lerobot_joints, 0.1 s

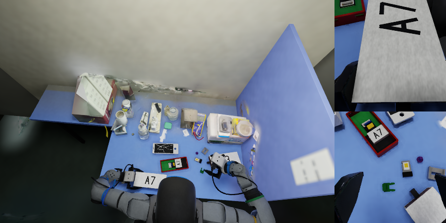R joints 4 -78 -4 -26 46 29 50, 222 -172 138, 31 63 -71, 90 -44 0, 81. L joints -27 79 -90 30 -49 -68 -49, 130 181 29, 0 -88 -48, -100 2 -4, 74. Camera 6 42 1026, 50 2 -87, 8 -100 2
{"right_j1.pos": 4.1, "right_j2.pos": -77.6, "right_j3.pos": -4.2, "right_j4.pos": -26.0, "right_j5.pos": 46.3, "right_j6.pos": 28.5, "right_j7.pos": 49.6, "right_grip.pos": 99, "left_j1.pos": -26.9, "left_j2.pos": 79.0, "left_j3.pos": -90.3, "left_j4.pos": 30.4, "left_j5.pos": -49.1, "left_j6.pos": -67.6, "left_j7.pos": -48.8, "left_grip.pos": 91}

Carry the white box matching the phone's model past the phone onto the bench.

{"right_j1.pos": 4.2, "right_j2.pos": -77.6, "right_j3.pos": -4.3, "right_j4.pos": -26.2, "right_j5.pos": 46.2, "right_j6.pos": 28.5, "right_j7.pos": 49.6, "right_grip.pos": 100, "left_j1.pos": -25.2, "left_j2.pos": 77.2, "left_j3.pos": -90.9, "left_j4.pos": 33.5, "left_j5.pos": -50.4, "left_j6.pos": -68.7, "left_j7.pos": -50.3, "left_grip.pos": 83}
